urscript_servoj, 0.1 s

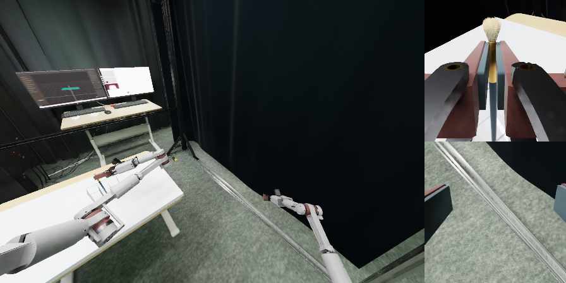R joints 110 -78 -87 -78 16 51 -7, 701 -397 -161, 74 1 -67, 0 -100 -2, 78. L joints -133 -87 131 -57 41 136 -86, 605 560 136, -27 93 -25, 94 20 -29, 5. Torso joints 301. Base. Camera 104 -3 627, 86 -1 -51, -1 -100 -1
servoj([1.9176, -1.3688, -1.5142, -1.3573, 0.2797, 0.8935, -0.1166]) # right
rq_move(0) # right
servoj([-2.3237, -1.5105, 2.2792, -0.9998, 0.7239, 2.3690, -1.5027]) # left
rq_move(238) # left
set_torso([0.301])
set_base([0.000, 0.000, 0.0000])

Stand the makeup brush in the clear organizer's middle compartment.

rq_move(255) # left
set_base([0.000, 0.000, -0.0002])
